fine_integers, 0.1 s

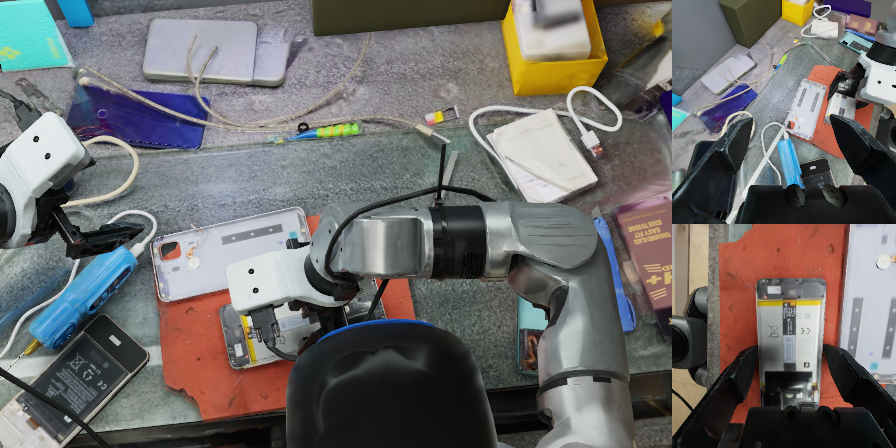R 233 55 25, -7 35 -93, 99 14 -3, 70. L 323 212 159, 38 -68 -63, -87 -50 1, 81. Camera -68 46 882, 42 -5 -90, -11 -99 0
23342,5548,2493,-18686,-21307,-3116,7027,32252,21224,15863,21613,-12446,10271,8083

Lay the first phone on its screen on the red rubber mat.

24190,5291,2301,-19035,-21267,-3319,8220,32254,21228,15878,21615,-12444,10251,8220
